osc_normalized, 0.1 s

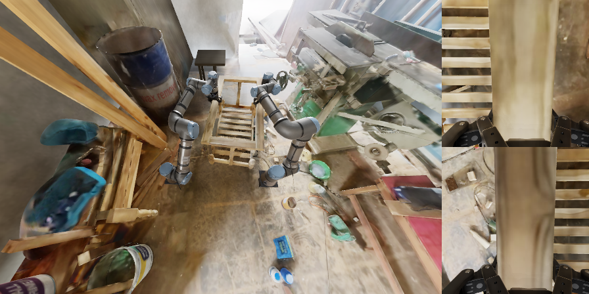R 626 -365 504, -6 -3 -100, 12 99 -4, 70. L 676 76 488, 2 -3 -100, 13 99 -2, 73. Camera -329 -19 1390, 49 2 -87, 3 -100 -1

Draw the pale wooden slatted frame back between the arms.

[0.028, -0.008, -0.014, 0.000, 0.000, 0.000, -0.22, 0.028, -0.008, -0.013, 0.000, 0.000, 0.000, -0.30]
